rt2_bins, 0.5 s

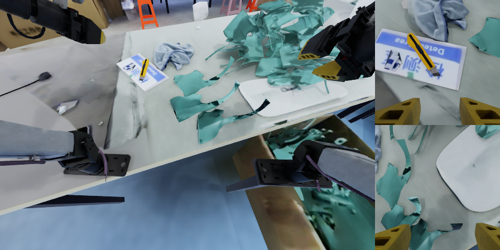R 221 -295 227, 62 21 -76, -28 -84 -46, 56. L 334 303 242, 63 -37 -68, -51 -86 0, 33. Camera -87 1 415, 52 4 -85, 4 -100 -2

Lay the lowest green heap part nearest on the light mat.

0 128 128 128 128 128 128 101 128 128 128 128 128 128 164
